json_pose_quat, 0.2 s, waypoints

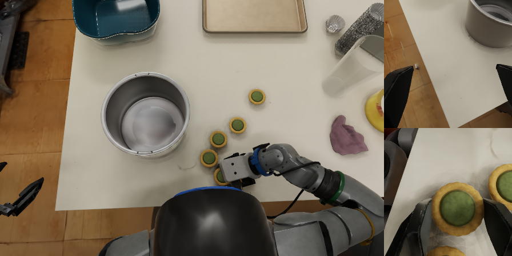R 133 -63 18, -12 66 -74, 99 17 -1, 47. L 161 350 192, 73 -37 -58, -44 -90 2, 82. Camera 79 24 665, 29 -3 -96, -10 -100 0
{"right": {"position": [0.133, -0.063, 0.018], "rotation": [0.276, -0.604, -0.712, -0.229], "gripper": 0.047}, "left": {"position": [0.161, 0.350, 0.192], "rotation": [0.112, 0.866, -0.199, 0.445], "gripper": 0.082}}

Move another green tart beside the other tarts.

{"right": {"position": [0.131, -0.063, 0.016], "rotation": [0.278, -0.604, -0.712, -0.226], "gripper": 0.055}, "left": {"position": [0.161, 0.350, 0.193]}}
